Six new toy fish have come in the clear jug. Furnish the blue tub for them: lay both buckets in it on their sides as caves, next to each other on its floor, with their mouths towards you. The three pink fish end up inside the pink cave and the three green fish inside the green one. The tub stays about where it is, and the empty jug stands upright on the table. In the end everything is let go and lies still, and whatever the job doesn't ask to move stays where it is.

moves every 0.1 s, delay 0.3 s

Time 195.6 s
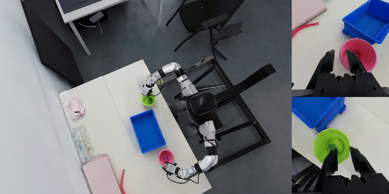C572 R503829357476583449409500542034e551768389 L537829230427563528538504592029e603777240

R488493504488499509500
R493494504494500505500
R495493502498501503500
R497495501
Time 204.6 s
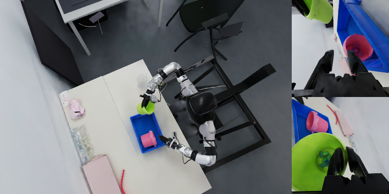C572 R500799323463542417431428495017e551767388 L530819277418530549521595478032e602780241

R507521467505486525490
R507526469505487526490e487532484
R507530473505487526490e490531484 L500501498
R507529476504486527490 L500501498
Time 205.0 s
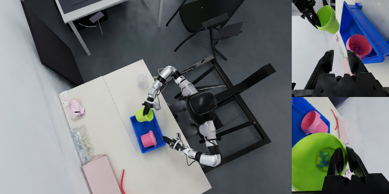C572 R503801309468535412455412482017e545775384 L534814276419528551520596480032e606774240

R504530483503489522490 L500501498
R505537487503491516490 L500501498
R503538493502495509490
R502540496501497505490
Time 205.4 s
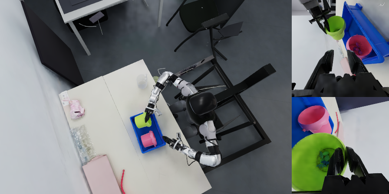C572 R506811300472530409485405474017e542785379 L535814276419528551521596481032e606774240

R502533498
R502527498
R502515499
R502506498
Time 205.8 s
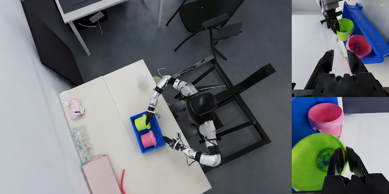C572 R506824298474528408496404472016e541792374 L535814276419528551521596481032e606774240

R503501497
R503500496
R503499496
R503499496
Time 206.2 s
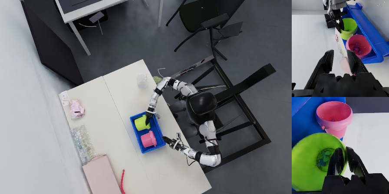C572 R506830298473529408496404471016e542794373 L535815276419528551521596481032e606774240

R503499496
R502499497
R502499498
hold
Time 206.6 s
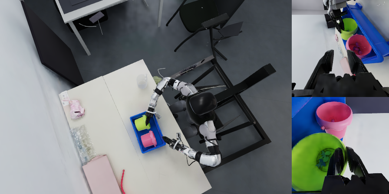C572 R506830298474528408497404472016e541795372 L535815276419528551521596481032e606774240

hold
R499500500500500500518
R500500500500500500518
R499500500500500500515
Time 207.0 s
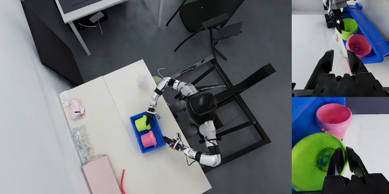C572 R507830297474528407497404472016e541795372 L535815276419528551521596481032e606774240

hold
hold
hold
hold
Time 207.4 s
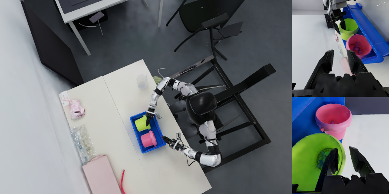C572 R507829297475528407497404472033e541795372 L535815276419528551521596481032e606774240

R508497508
R515493516
R523482524
R525471526
R522465531
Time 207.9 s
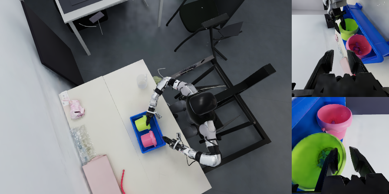C572 R508830299475529408497404471033e542793374 L535815276419528551521596481032e606774240

R520463532
R514469527
R512475520497499499500
R507486510
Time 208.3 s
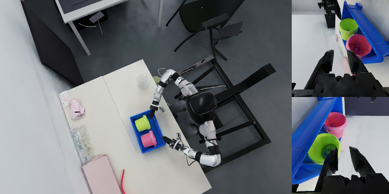C572 R515822311474530408498405469033e548784385 L535815276419528551521596481032e606774240

R504493504
R502498500
hold
R500501502
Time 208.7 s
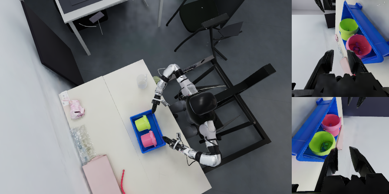C572 R518814318474528408499404471033e552774390 L535815276419528551521596481032e606774240

hold
hold
hold
hold
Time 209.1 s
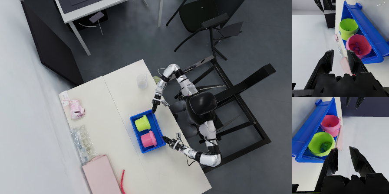C572 R518814318475528407498404472033e552774390 L535815276419528551521596481032e606774240

hold
hold
hold
hold
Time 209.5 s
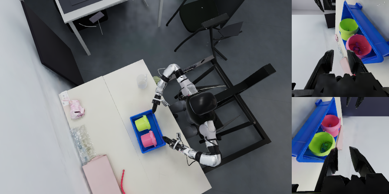C572 R518814318474528407498404472033e552774390 L535815276419528551521596481032e606774240

hold
hold
hold
hold
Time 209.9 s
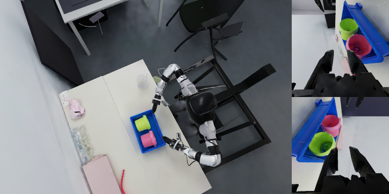C572 R518814318474528407498404472033e552774390 L535815276419528551521596481033e606774240

hold
hold
hold
hold
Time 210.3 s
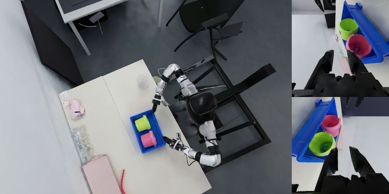C572 R518814318474528407498404472033e552774390 L535815276419528551521596481033e606774240

done
